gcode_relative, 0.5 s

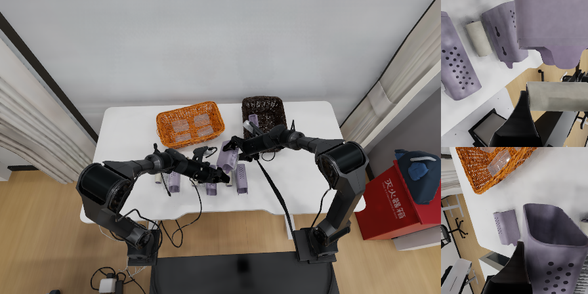R 310 -13 173, 12 69 -71, -19 -69 -70, 66. L 194 34 183, -1 -73 -68, -25 -66 71, 62. Camera -148 47 1014, 50 -2 -87, -1 -100 1

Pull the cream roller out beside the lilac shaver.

T1 G91 G1 X-8.5 Y-33.6 Z-7.6 A-6.7 B1.7 C2.5 S24.6
T2 G91 G1 X3.1 Y-11.9 Z-1.9 A3.5 B-3.8 C-6.7 S21.2
